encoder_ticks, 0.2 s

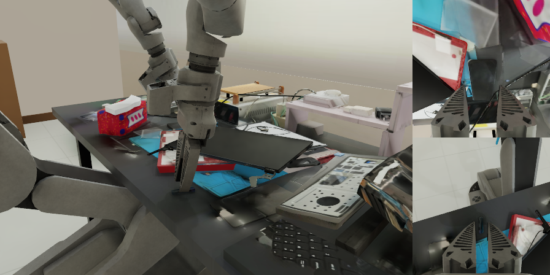R joints -23 -72 -82 -114 -14 31 75, 348 -220 31, -14 11 -98, 28 96 7, 34. L joints -17 40 133 -98 44 -15 -36, 606 164 38, 43 -6 -90, 14 99 0, 94. Camera 36 -763 356, 53 77 -34, 82 -57 0
1785,1232,1112,745,1886,2402,2902,34,1857,2501,3563,936,2550,1880,1642,94

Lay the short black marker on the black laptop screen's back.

1785,1239,1111,754,1873,2414,2899,34,1857,2501,3563,936,2550,1880,1642,95
